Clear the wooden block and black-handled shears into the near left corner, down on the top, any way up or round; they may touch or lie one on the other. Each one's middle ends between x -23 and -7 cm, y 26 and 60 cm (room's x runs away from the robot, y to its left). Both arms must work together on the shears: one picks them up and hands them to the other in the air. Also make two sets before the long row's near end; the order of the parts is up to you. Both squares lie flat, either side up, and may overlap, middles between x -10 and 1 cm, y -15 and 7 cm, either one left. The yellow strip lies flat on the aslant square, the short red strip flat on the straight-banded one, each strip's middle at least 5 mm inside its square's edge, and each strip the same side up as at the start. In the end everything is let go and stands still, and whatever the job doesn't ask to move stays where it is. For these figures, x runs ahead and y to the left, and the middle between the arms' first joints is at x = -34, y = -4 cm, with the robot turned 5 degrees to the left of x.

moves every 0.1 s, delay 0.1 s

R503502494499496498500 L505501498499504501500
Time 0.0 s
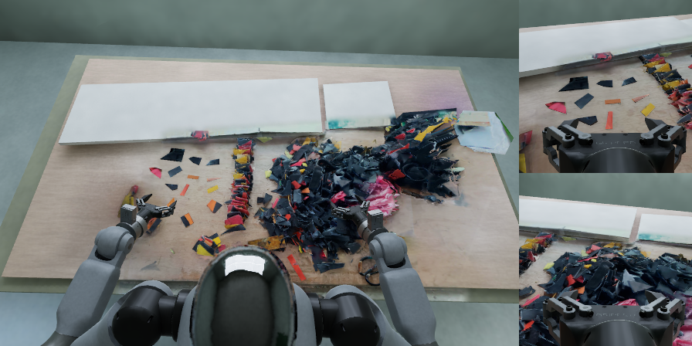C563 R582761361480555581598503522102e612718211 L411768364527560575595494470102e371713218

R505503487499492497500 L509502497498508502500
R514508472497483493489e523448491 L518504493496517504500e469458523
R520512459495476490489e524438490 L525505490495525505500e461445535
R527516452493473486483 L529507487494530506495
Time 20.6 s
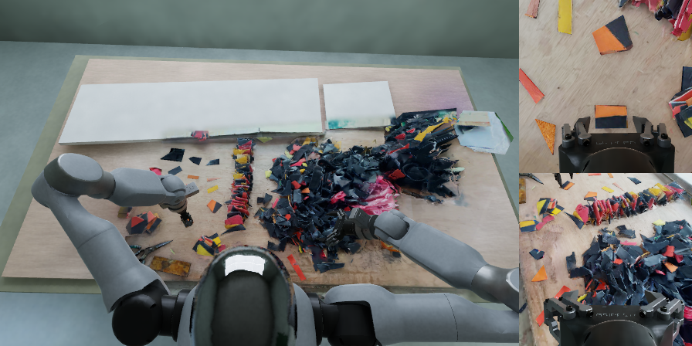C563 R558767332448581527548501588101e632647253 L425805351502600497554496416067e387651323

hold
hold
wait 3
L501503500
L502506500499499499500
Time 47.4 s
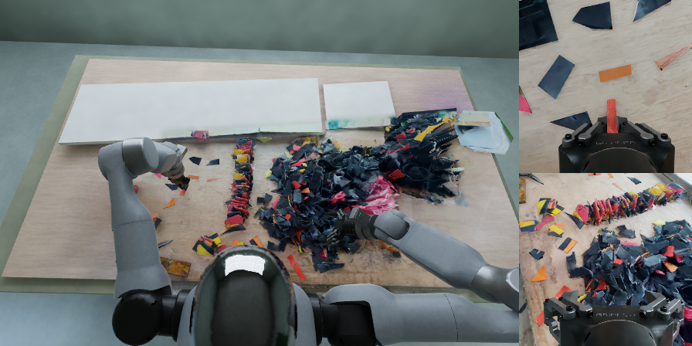C563 R558767332448581527548501588101e632647253 L418808387504600500594496465015e420653339

hold
hold
hold
L503492496
L505484493
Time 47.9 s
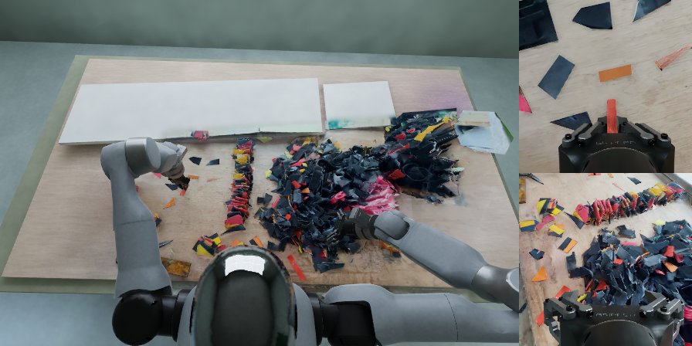C563 R558767332448581527548501588101e632647253 L419807386504600500594496465015e422650339

L517475478
L528473463
L540484446
L545496439e494478489
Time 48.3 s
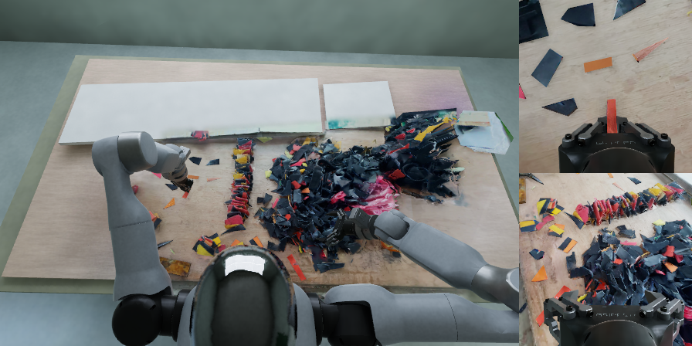C563 R558767332448581527548501588101e632647253 L426799378503600502594497465015e423641336

L546501434e486488491
L548500436
L548499438
L546499438e488504499
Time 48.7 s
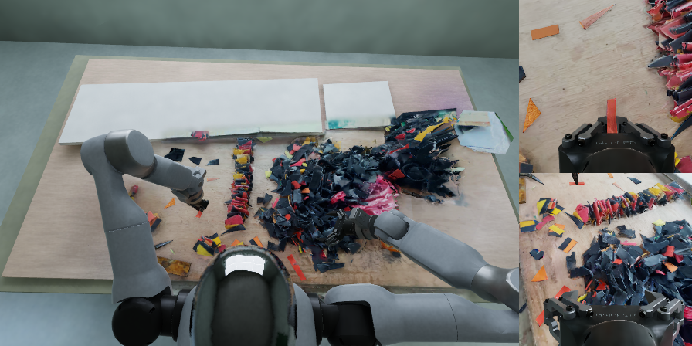C563 R558767332448581527548501588101e632647253 L443798355504600501594497466015e421636333

L549498442e483513502
L555499444
L562499456
L564499465e515529515
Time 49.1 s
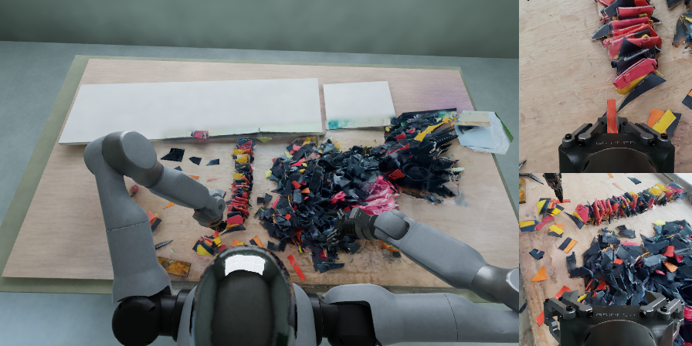C563 R558767332448581527548501588101e632647253 L463798334503600501594497466015e421640335

L568500481e496551517
L571500489
L564506498
L554512500e517550510
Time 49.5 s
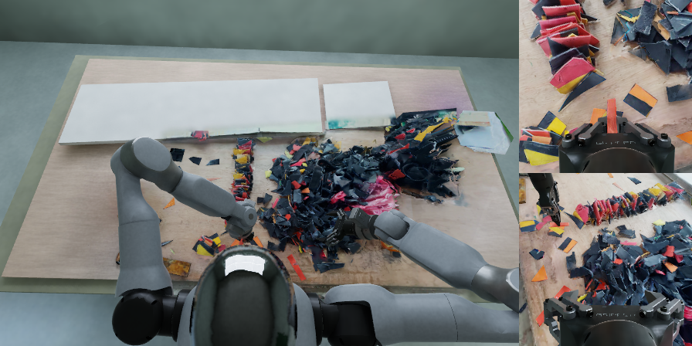C563 R558767332448581527548501588101e632647253 L489799326503600500593497464007e425657341

L532516501e509543505
L519517503
L500500500
L500500500
